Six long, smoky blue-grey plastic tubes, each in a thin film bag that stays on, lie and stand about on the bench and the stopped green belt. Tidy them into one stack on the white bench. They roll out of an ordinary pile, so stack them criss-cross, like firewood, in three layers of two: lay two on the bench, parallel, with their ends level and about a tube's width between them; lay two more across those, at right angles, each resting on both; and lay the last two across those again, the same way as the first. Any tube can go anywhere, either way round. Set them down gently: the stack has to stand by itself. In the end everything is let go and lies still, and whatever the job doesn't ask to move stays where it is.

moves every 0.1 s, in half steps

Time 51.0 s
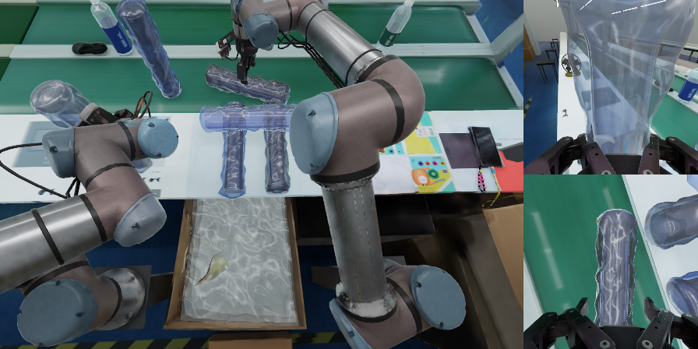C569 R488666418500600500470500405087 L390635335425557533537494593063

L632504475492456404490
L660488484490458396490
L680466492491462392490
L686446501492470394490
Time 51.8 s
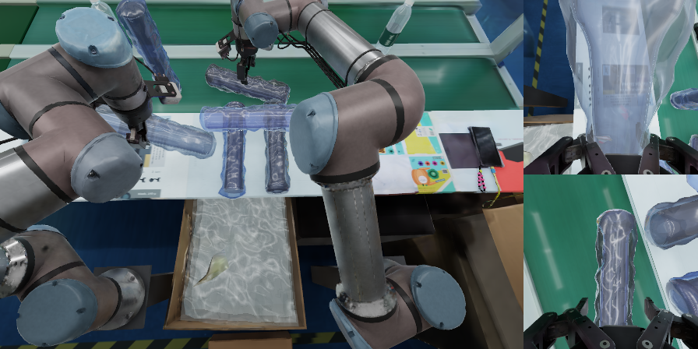C569 R488666418500600500470500405087 L426628333481597514502487599063

L546468505499498476490
L523482504500500488490
L511490502501500494490
L506494501
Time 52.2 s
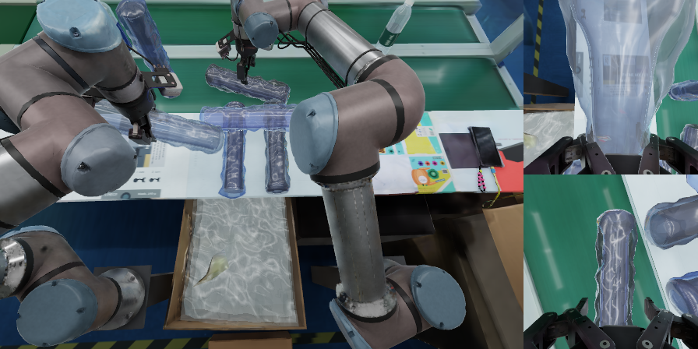C569 R488666418500600500470500405087 L430625334488598513500487599063

L504496501
L502496502
hold
hold
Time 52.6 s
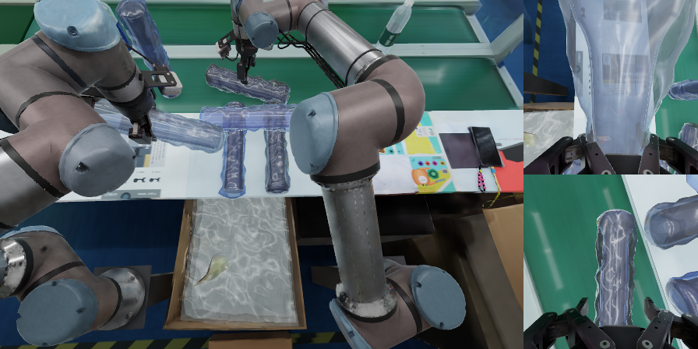C569 R488666418500600500470500405087 L430625334489598514500486599063

L511504502500500498490
L538518507498500492490
L578540512499498482490
L625564517497498472490
L670586514495498462490
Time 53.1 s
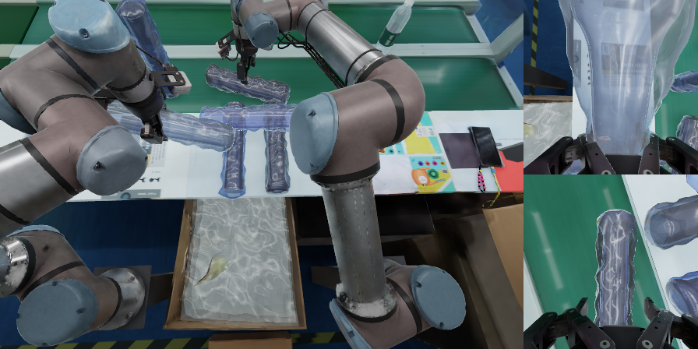C569 R488666418500600500470500405087 L439628336495599514498486599063

L705602510493498452490
L728610499490500447490
L737612485487502443490
L733608472485502444490
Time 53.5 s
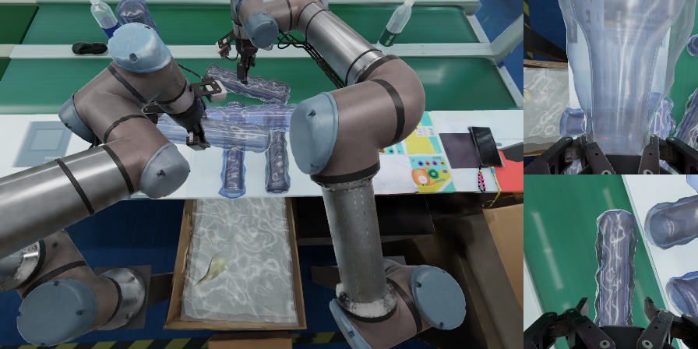C569 R488666418500600500470500405087 L465640336517598510496490599063

L716600459484504446490
L688586452485506452490
L653572450486506460490
L610554459488504472490
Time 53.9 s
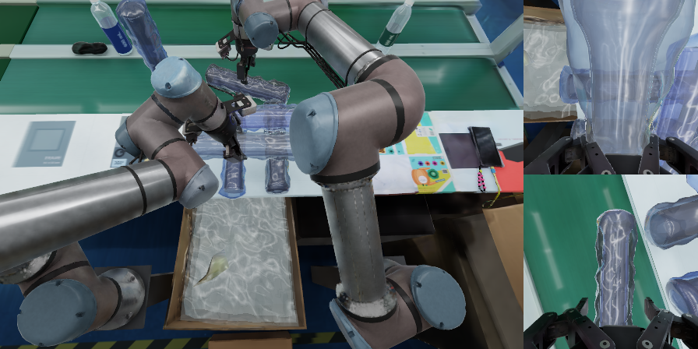C569 R488666418500600500470500405087 L489650332537593504496497600063

L570536470492504481490
L537524481494502491490
L518514488
L507510493
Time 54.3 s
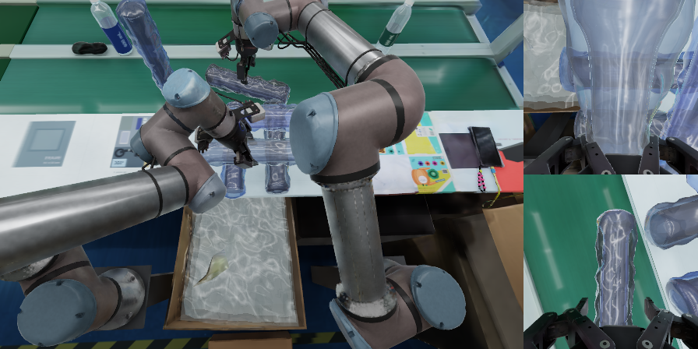C569 R488666418500600500470500405087 L496653329543590502497499600063

L501508496
L500508498
L498506498
L498506498
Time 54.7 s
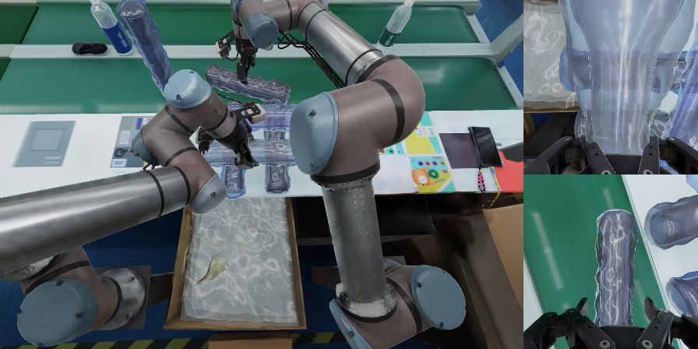C569 R488666418500600500470500405087 L496654329543590501497500600063

hold
hold
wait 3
R500512500 L500502502
R500524500 L500506502
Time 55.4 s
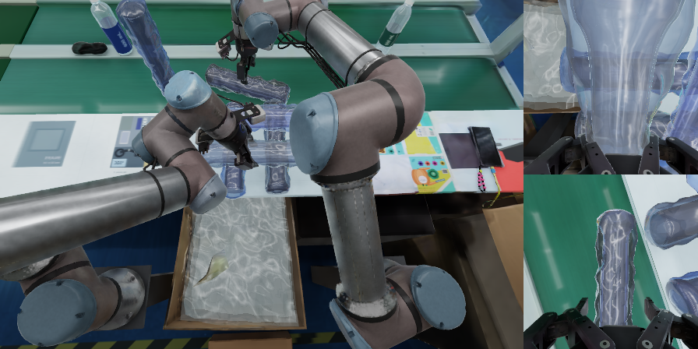C569 R488666418500600500470500405087 L496654329542591501497500600063

R500536500500502500500 L500510502
R500546500 L500514500
R500552500 L500516500
R500552500 L500516500
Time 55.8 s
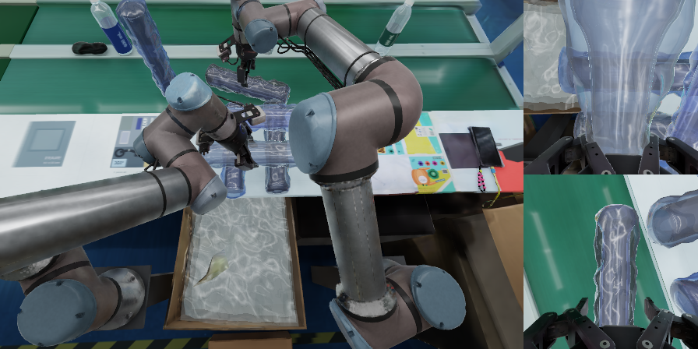C569 R488670418500600500469500405087 L496656329543591501497500600063

R500554500 L500516500
R500554498500502500500 L500516500
R500554498 L500518500
R500554498 L500518500
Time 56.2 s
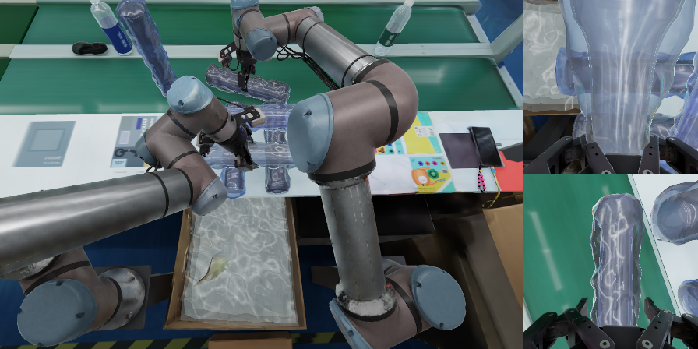C569 R488676418500600500469500405087 L496658329543591501497500600063

R500554500498502500500 L500518500
R500554500 L500518500
R500542500 L500514500
R500530500 L500512500
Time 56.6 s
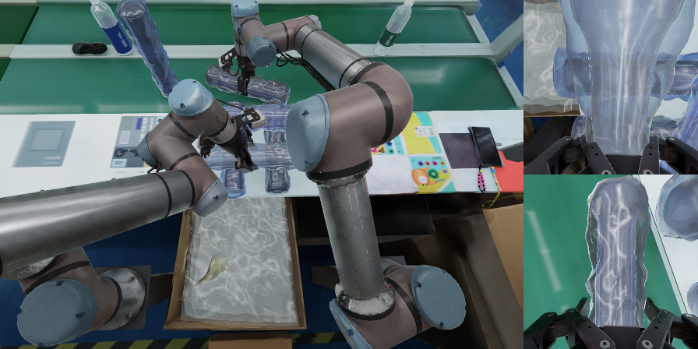C569 R488681418500600500468500405087 L496660329543591501497500600063

R502520500 L500508500
R502512500 L500504500
R502506500500502498460 L500502500500500500525
R502502500500502498460 L500502500500500500525
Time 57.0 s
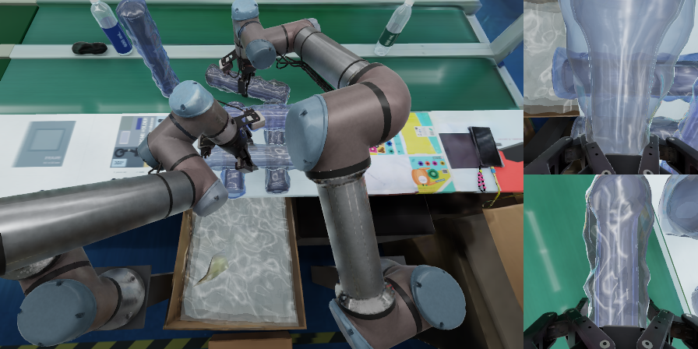C569 R488683418500600500468499405087 L496660329543591501497500600063

R500498500500500500460 L500500500500500500525
R500494500 L500498500500500500525
R498492500502500500460 L500496500500500500522
R498490500502500500460 L500494500500500500505
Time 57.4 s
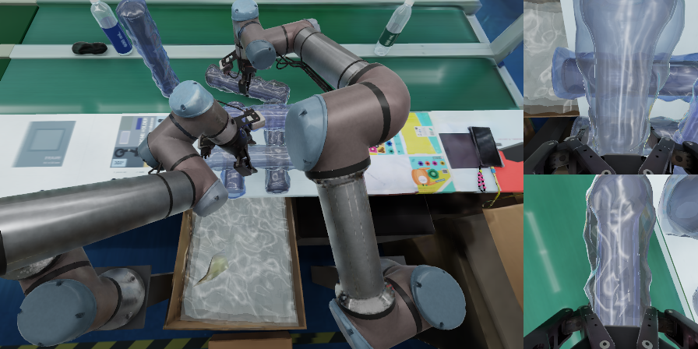C569 R488684418500600499467499406062 L496660329543590501497500600088

R498480500502500500460 L500482500
R498468500500500500460 L500470500
R498458500 L500458502
R498452500 L502452502
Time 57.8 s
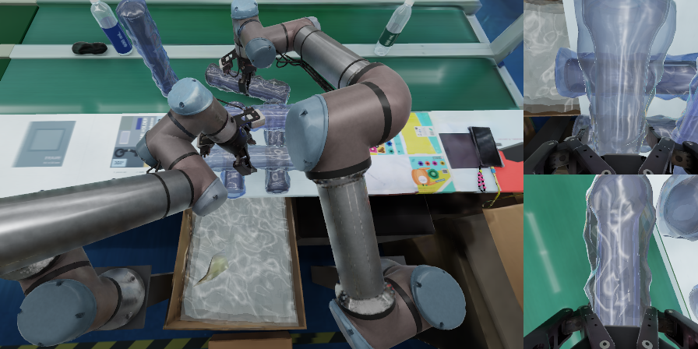C569 R489682418500600499467499406062 L496658328542591501497500600088

R498448502 L502448502
R498446502 L502446502
R498446502 L500446502
R498456502 L500458502
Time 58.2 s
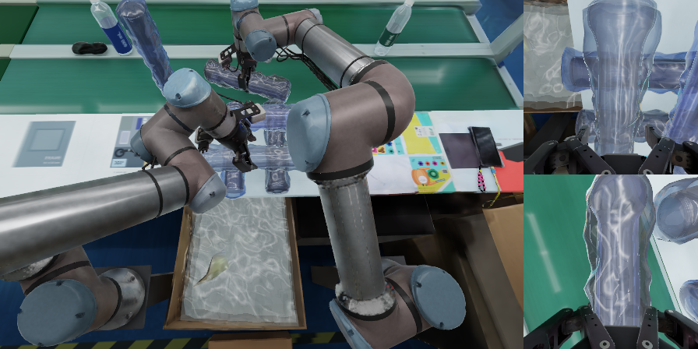C569 R489677418500600499467499406062 L496652329542591501497500600088

R498456502 L500458502
R498454502 L500456502
R498452502 L500452502
R498448502 L500448502
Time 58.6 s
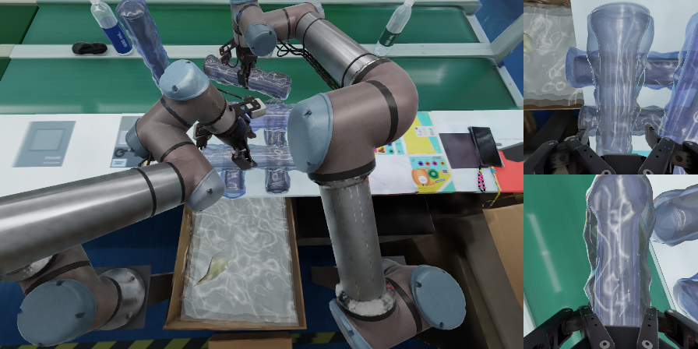C569 R488672418500600499467499406062 L496648329542591501497500600088

R498446500 L500446500
R498446500 L500446500
R498446500 L500446500
R498456502 L500456502
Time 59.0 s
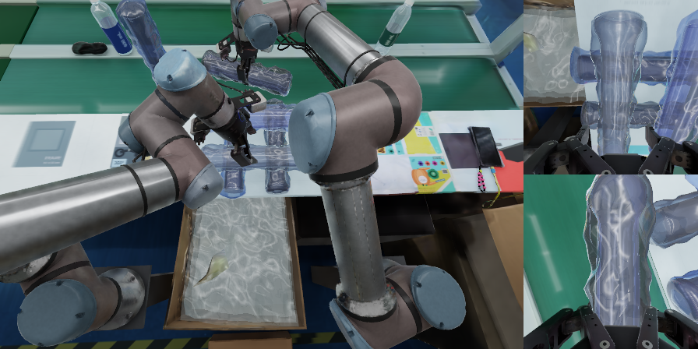C569 R488667418500600499467499406062 L496642329542591501497500600088

R498456502 L500456502
R498454502 L500456502
R498450502 L500452502
R498448500 L500448500
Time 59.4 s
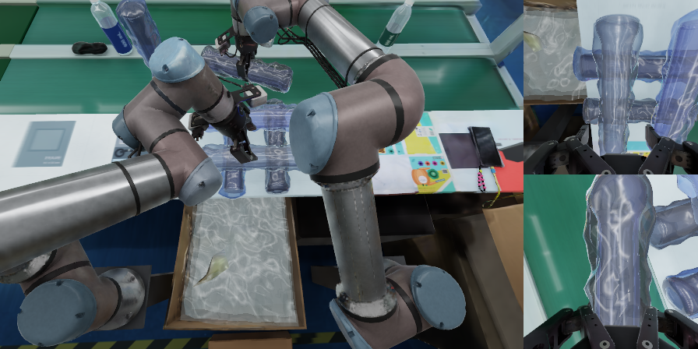C569 R488662418500600499467499406062 L496637329542591501497500600088

R498446500 L500446500
R498446500 L500446500
R498446500 L500446500
R498456502 L500456500
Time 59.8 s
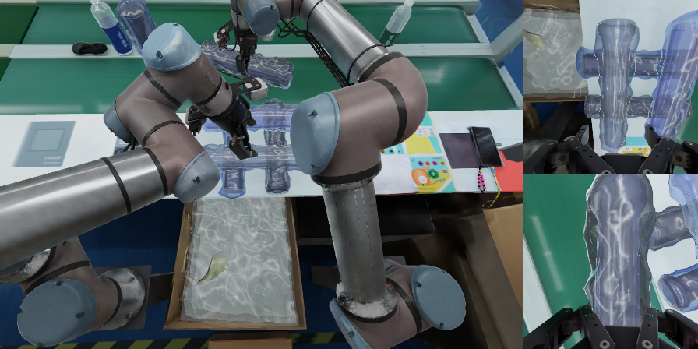C569 R488657418500600499467499406062 L496631329542591501497500600088

R498466502 L500468502
R498476502 L500480502
R498484500 L500488502
R498488500 L500492500
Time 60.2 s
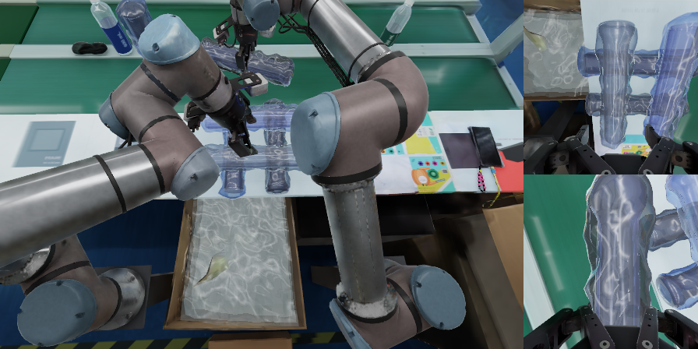C569 R488655418500600499467499406062 L496629329542591501497500600088

R498490500 L500492500
R500494500 L500494500
L500496500
hold
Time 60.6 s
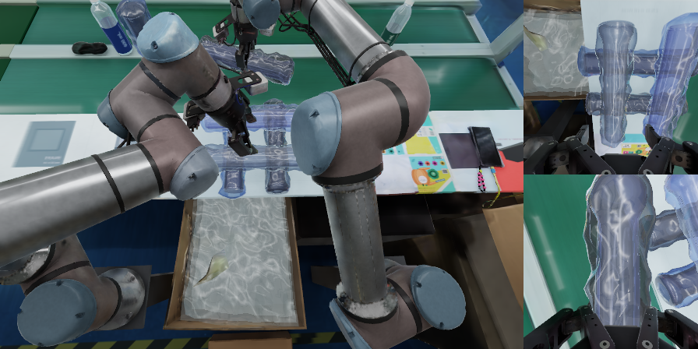C569 R488653418500600499467500405062 L496628329543591501497500600088

hold
hold
R500504500
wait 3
L499502504502498498500
L497506519502494498500
L493512540505488495500
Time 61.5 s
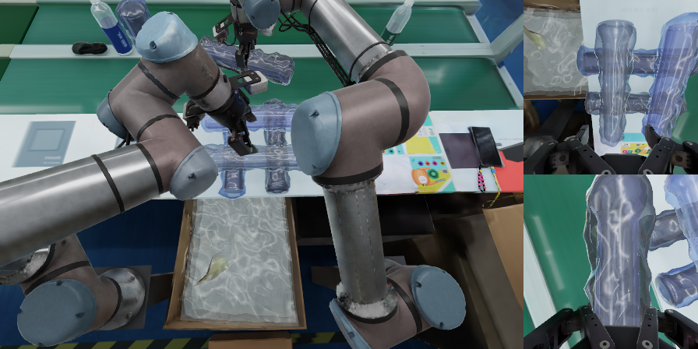C569 R488653418500600499467499405062 L496628329543590502496500600088

L486520566507480493500
L477526592510472488500
L465532617511464486500
L449536640515456481500
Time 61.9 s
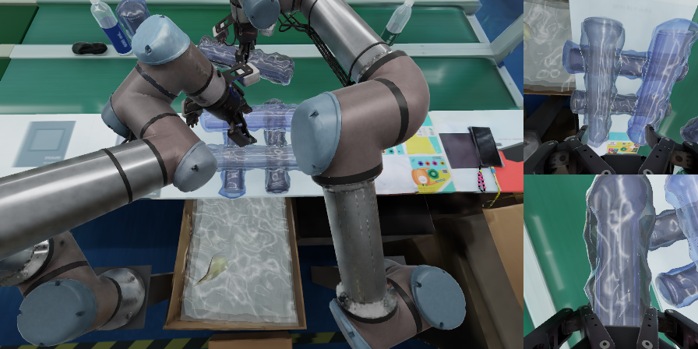C569 R488653418500600499467499406062 L494630340547588510486496599088

L432540658518448478500
L415542671520442476500
L394542679523438473500
L372540681525434471500
